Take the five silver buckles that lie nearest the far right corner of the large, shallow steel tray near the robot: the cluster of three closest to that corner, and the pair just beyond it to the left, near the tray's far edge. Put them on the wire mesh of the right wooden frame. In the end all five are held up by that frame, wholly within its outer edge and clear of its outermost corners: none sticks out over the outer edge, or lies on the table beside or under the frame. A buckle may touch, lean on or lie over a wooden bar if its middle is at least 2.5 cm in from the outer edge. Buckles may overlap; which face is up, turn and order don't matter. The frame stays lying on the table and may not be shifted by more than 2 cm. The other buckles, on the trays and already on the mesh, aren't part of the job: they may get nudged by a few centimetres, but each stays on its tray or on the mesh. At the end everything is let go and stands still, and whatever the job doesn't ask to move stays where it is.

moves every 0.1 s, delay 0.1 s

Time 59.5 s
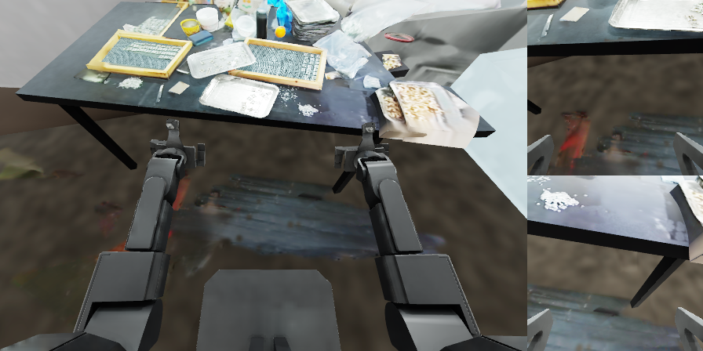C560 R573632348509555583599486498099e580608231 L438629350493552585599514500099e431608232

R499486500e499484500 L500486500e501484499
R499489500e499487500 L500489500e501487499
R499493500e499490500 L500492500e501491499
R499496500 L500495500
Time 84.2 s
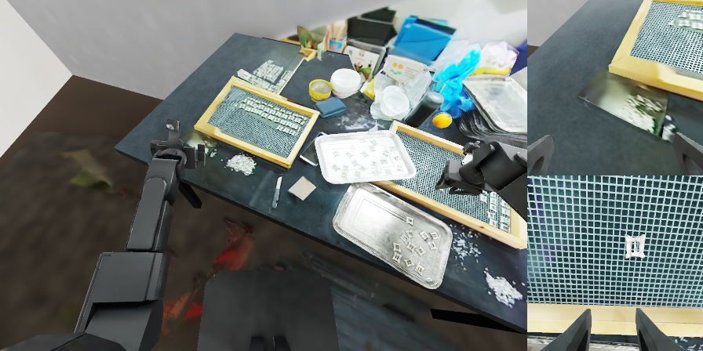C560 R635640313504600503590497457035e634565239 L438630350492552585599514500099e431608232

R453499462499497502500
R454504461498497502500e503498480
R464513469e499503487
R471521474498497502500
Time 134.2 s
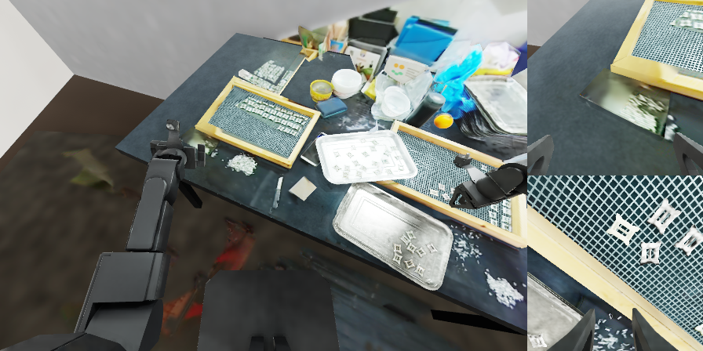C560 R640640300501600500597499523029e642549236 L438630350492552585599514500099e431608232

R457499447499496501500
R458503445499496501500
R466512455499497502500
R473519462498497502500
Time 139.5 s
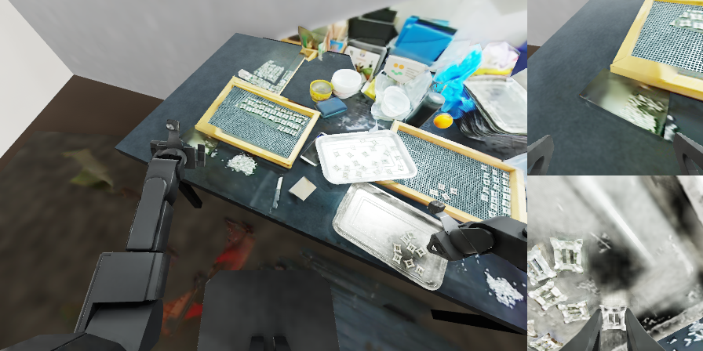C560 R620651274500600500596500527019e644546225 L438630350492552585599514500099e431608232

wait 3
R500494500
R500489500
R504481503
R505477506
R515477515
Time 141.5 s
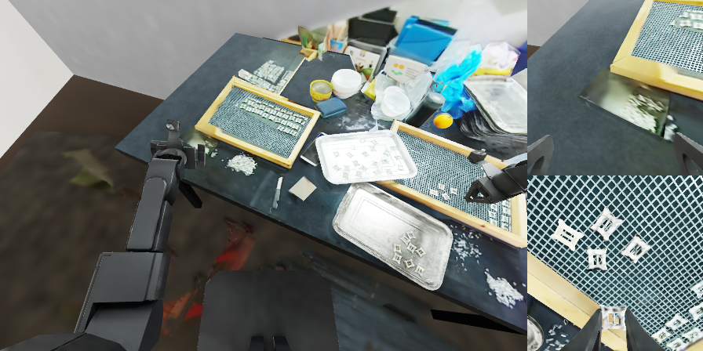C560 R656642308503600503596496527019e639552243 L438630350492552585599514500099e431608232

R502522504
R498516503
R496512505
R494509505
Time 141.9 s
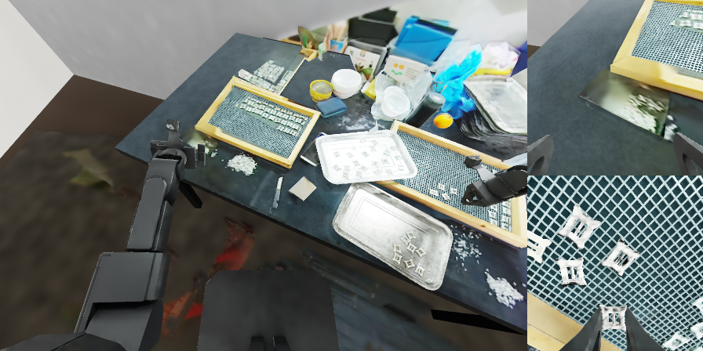C560 R659648308503600503597496525019e636556248 L438630350492552585599514500099e431608232

R493508505
R493506505
R493505506
R493504506
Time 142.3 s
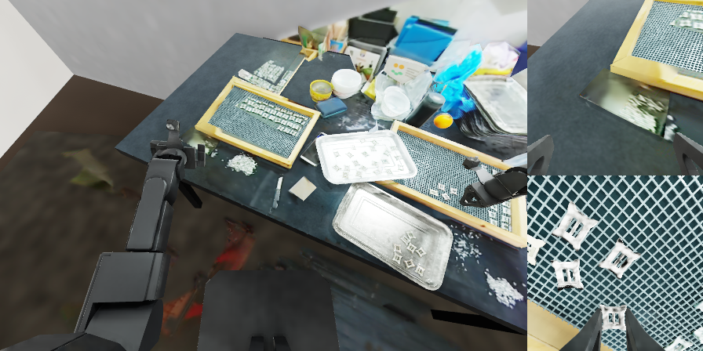C560 R659650308503600502597496525019e636556249 L438630350492552585599514500099e431608232

R492504507
R493503505
R497502502
hold
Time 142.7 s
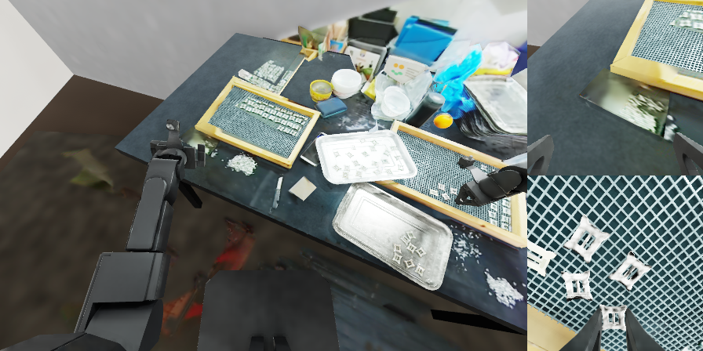C560 R657651309503600503597497526019e635557250 L438630350492552585599514500099e431608232

hold
hold
hold
R500500500500500500518
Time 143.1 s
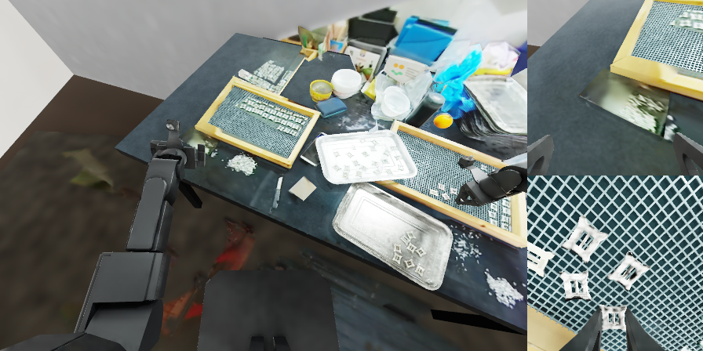C560 R657651309503600503597497526019e635557250 L438630350492552585599514500099e431608232

R500499500500500500518
R500493500500500500513
R500488500
R498476498
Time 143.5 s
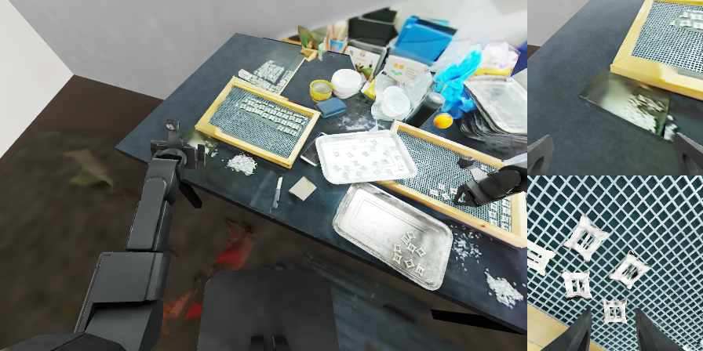C560 R656650310503600502596497526035e635557249 L438630350492552585599514500099e431608232

R503466493
R505461486
R500462485
R494472486
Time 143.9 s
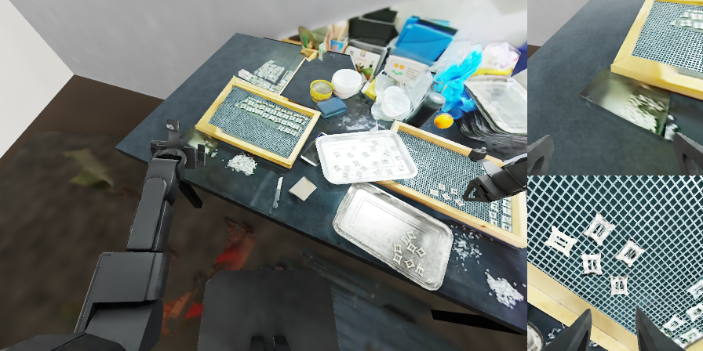C560 R655639308503600502597497525035e639551243 L438630350492552585599514500099e431608232

R493480488
R496489492
R500494493
R503496495
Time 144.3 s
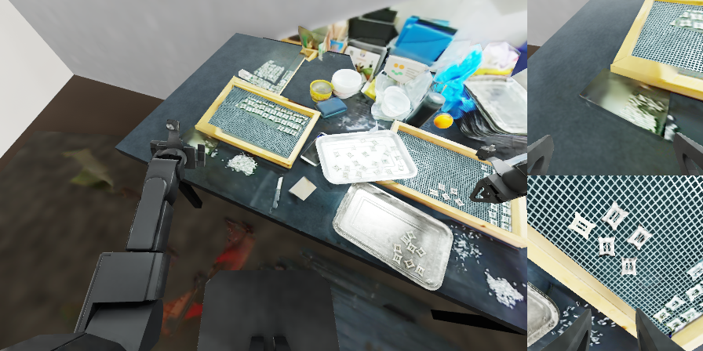C560 R653634305503600503596497527035e642546237 L438630350492552585599514500099e431608232

R504496495
R505495495
R504496496
R504497496
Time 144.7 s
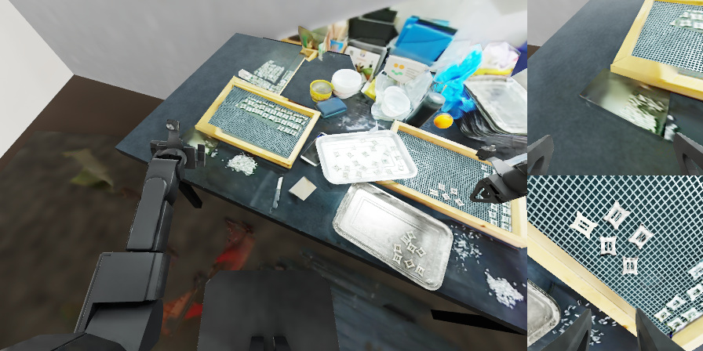C560 R653633305502600503596497527035e642546237 L438630350492552585599514500099e431608232

R501498498
hold
hold
hold
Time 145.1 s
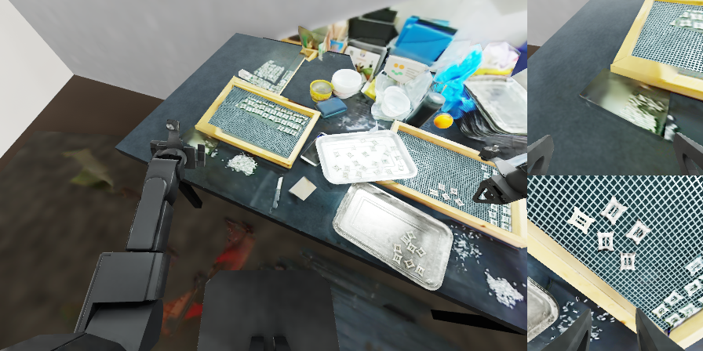C560 R653633304503600502596497527035e643545236 L438630350492552585599514500099e431608232

hold
hold
hold
hold
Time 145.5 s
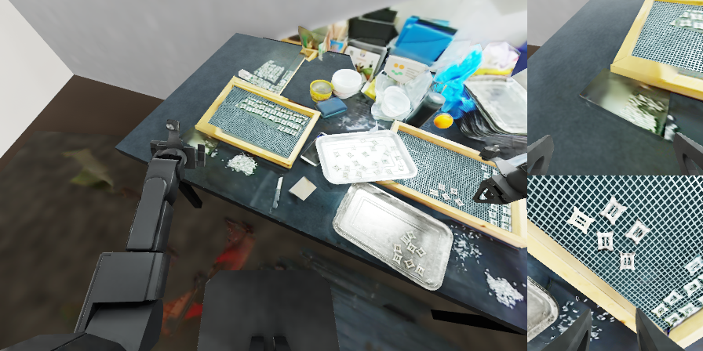C560 R654632304503600502596497526035e643545236 L438630350492552585599514500099e431608232

hold
hold
hold
hold
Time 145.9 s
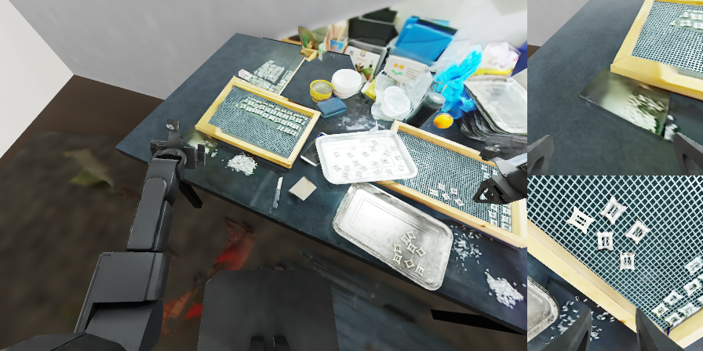C560 R654632304503600502596497526035e643545236 L438630350492552585599514500099e431608232

hold
hold
hold
hold
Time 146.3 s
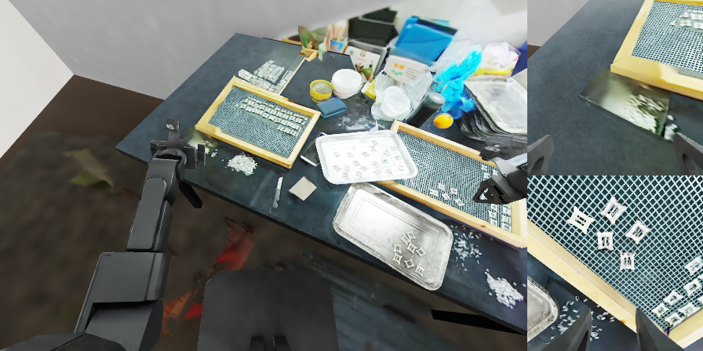C560 R654632304503600502596497526035e643545236 L438630350492552585599514500099e431608232

done
